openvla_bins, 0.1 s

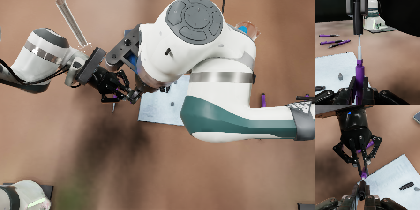R -48 -43 577, -27 18 95, 61 -73 31, 13. L -86 -24 687, 84 51 15, -46 84 -29, 14. Camera 748, 0 -33 -94

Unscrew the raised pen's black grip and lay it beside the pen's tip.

129 127 124 128 128 128 1 128 128 128 128 128 128 1
